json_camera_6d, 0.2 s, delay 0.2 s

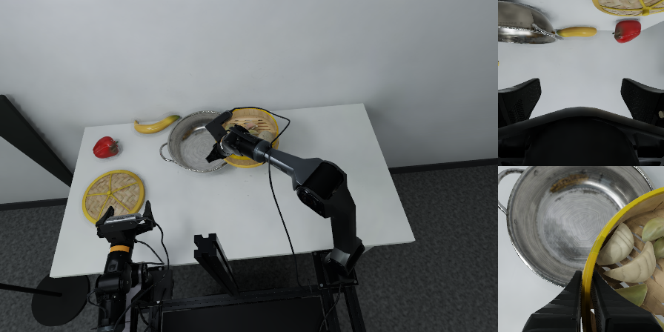R -96 -56 954, -30 6 95, 75 -60 27, 8. L -347 123 822, -13 -71 69, -99 14 -4, 100. Camera 949, -2 -49 -87
{"right": {"position": [-0.096, -0.056, 0.954], "rotation": [-0.585, -0.800, -0.130, 0.754, -0.596, 0.275], "gripper": 0.008}, "left": {"position": [-0.347, 0.123, 0.822], "rotation": [0.070, 0.691, 0.719, -0.989, 0.143, -0.042], "gripper": 0.100}}

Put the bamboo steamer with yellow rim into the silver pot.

{"right": {"position": [-0.181, -0.060, 0.951], "rotation": [-0.758, -0.585, -0.289, 0.442, -0.786, 0.433], "gripper": 0.000}, "left": {"position": [-0.347, 0.123, 0.822], "rotation": [0.070, 0.691, 0.720, -0.989, 0.143, -0.042], "gripper": 0.100}}
